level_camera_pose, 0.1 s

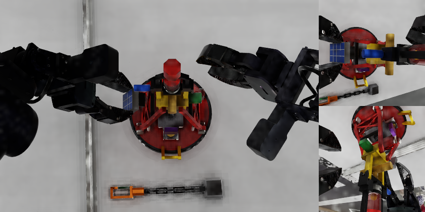R 92 860 304, -66 63 40, -57 -77 29, 32. L -65 918 250, 58 81 0, 1 -1 -100, 39. Camera 1071, 0 97 25, 100 0 0
R523715326434563540443423529032 L484730313558581500501499400039

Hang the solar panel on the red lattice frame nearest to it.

R523715326434563540443423529033 L486730313558581500501500400000
